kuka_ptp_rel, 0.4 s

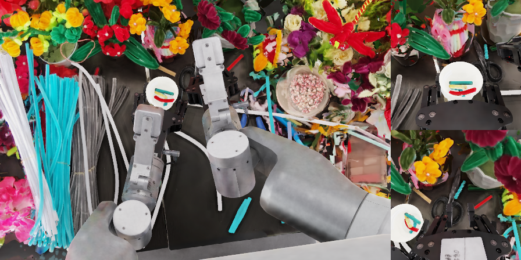R joints 7 11 -57 -77 41 13 -50, 410 -29 76, 75 1 -67, 7 -100 7, 23. L joints 6 6 35 -52 -7 -28 11, 393 57 40, 91 -28 -31, -30 -95 0, 54. Camera 123 35 1035, 19 -3 -98, -14 -99 0

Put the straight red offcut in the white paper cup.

R: PTP_REL {A1 -1.54, A2 -5.02, A3 1.11, A4 11.40, A5 -4.41, A6 -16.87, A7 -2.34}
L: GRIP(52.9)
